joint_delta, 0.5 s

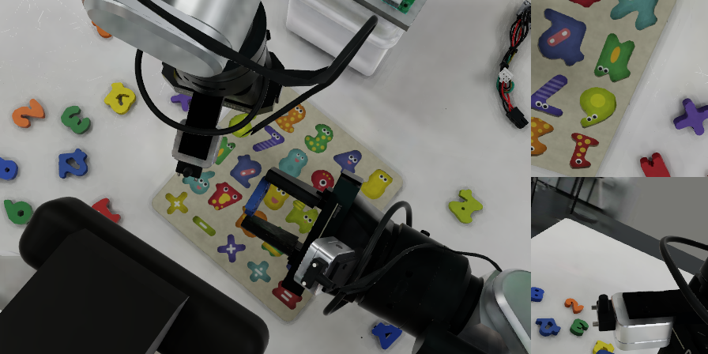R joints -35 -54 54 -101 24 -43 -58, 228 2 185, -5 100 -3, 91 6 41, 40. L joints -92 54 -88 -105 -105 -67 -4, 321 115 106, 0 0 -100, -27 96 0, 54. Camera 148 -45 826, 15 10 -98, 54 -84 0

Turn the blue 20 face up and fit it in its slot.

R511506496501469505505489 L500500500500500500500499
